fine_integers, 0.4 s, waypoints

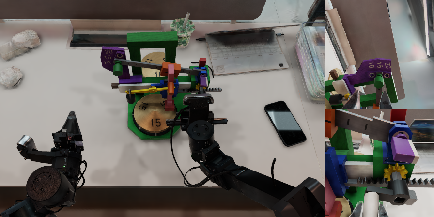R 428 -59 156, 96 14 -26, 15 -99 0, 15. L 278 230 285, 99 16 -3, 6 -19 98, 19. Camera 17 -5 862, 48 4 -88, 11 -99 1
42767,-5887,15634,-24128,-1735,-18545,1507,27805,23012,28456,13116,12567,14502,1874

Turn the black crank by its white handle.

42742,-5898,14480,-24003,-1832,-18604,0,27785,22922,28470,13120,12553,14437,1793
